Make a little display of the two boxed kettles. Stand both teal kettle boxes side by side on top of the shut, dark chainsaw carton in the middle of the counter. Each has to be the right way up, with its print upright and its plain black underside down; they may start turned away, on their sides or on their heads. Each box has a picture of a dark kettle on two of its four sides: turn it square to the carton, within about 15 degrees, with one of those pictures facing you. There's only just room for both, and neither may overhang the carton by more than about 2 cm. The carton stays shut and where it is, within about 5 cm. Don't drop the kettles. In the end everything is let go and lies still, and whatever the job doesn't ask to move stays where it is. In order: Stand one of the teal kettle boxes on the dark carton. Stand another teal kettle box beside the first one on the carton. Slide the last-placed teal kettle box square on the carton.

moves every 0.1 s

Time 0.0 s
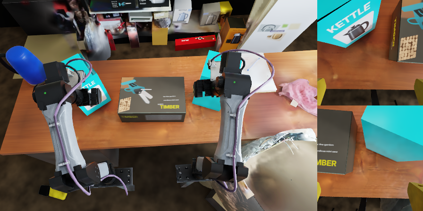C563 R549665352495587549600501507093 L425666343499589546600499506093

R509499501501506502500 L512502506501501497500
R518499502503512505500 L523505513502501494500
R533497503507523509500 L545508525504501488500
R542495505510530513500 L560509534505500482500
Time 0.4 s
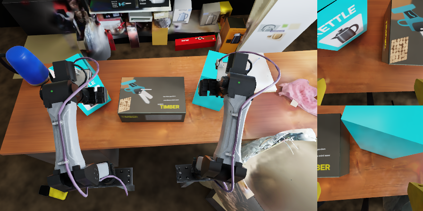C563 R557666352500587550600505492093 L433668347504588548600494502093

R544491507514533516500 L570508541507499478500
R542487509518533517500 L573507544507497475500
R540487512520531520500 L575506544506495473500
R538488514521530522500 L577504544506494472500
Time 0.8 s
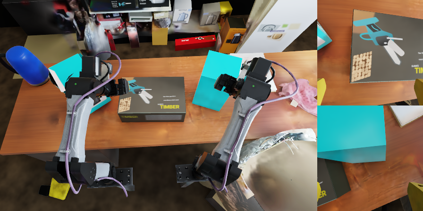C563 R573666353507581558588522457093 L455672359521583551597475500093

R537489518522528524495 L578504543505493471495
R535493522522525527495 L579505542504492471495
R535500526522522530500 L580504541502491470500
R535505528521520533500 L581504540502491469500
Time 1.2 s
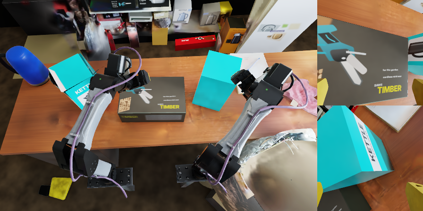C563 R585666356508574567566546441089 L475676369535576554590456504089

R532508529521516535500 L581503539501490467500
R529508530522514535500 L581502537500490466500
R524511531522510536500 L583498537500490463500
R519512531522506536500 L584496536500491462500
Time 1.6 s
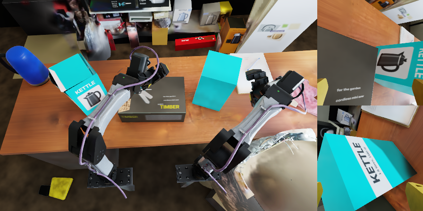C563 R597675364496564577528574439089 L502682382551563558571431513089

R513515532521501535500 L585494534499492460500
R507517532520498535500 L586493532499493458500
R497521532519493532500 L585494529499494457500
R491523531518490530500 L585493528501495456500
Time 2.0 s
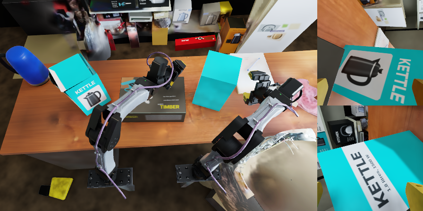C563 R600686372478550584497586448089 L527690390564547560543413522089

R486521527516488524500 L572495523502496461500
R484517523514488518500 L559495519504497466500
R484508517512489512500 L539488514505498473500
R484501513511491508500 L527486511505498480500
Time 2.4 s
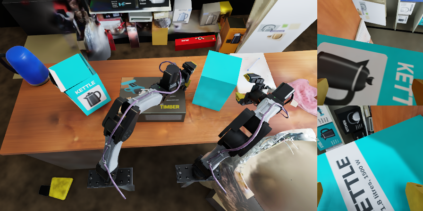C563 R597694377464538585485588455089 L543696395573529562518405524088

R489496509508493505500 L517488508504499487500
R492496505506495504500 L512489506504499491500
R494496504505495503500 L509490505503499494500
R494496503504496503500 L508490504503499495500
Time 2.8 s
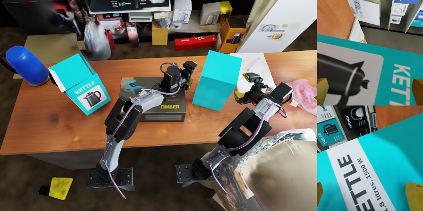C563 R596694378462535586484589457089 L544696396574525563512404524088

R494497503504496503500 L508490503503500496500
R494497503503496503500 L508490503504500496500
R495499502503497503500 L507491502503500497500
R496499502502498502500 L504493502503500498500
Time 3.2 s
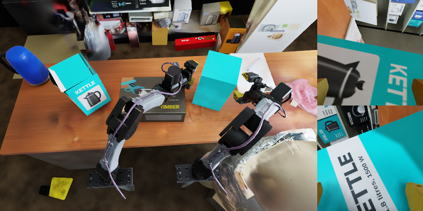C563 R595693379459532586484590459089 L546694396575521563510403521088

R498498501 L502495502
L500498502
hold
R499502499 L499502500
